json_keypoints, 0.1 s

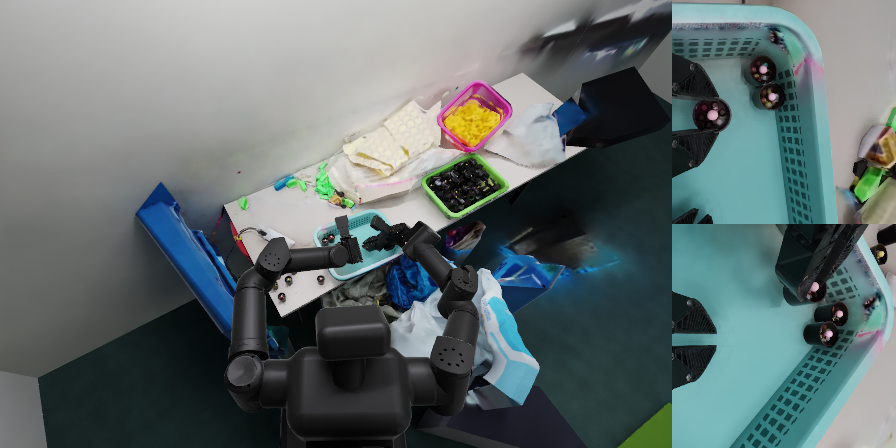R 603 -98 41, 19 59 -78, 95 -31 0, 11. L 571 10 72, 48 14 -87, 28 -96 0, 27. Camera -103 25 1388, 51 0 -86, 1 -100 0
{"right": {"points": [579.9, -169.1, 135.3, 588.2, -93.5, 41.2, 617.6, -103.2, 41.1]}, "left": {"points": [513.3, -6.6, 175.7, 577.5, -12.2, 71.8, 564.3, 32.6, 71.8]}}

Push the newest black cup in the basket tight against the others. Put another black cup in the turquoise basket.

{"right": {"points": [580.0, -169.0, 135.4, 588.7, -93.7, 41.2, 617.2, -103.1, 41.1]}, "left": {"points": [512.4, -5.6, 152.4, 574.7, -5.8, 48.3, 564.5, 29.0, 48.4]}}
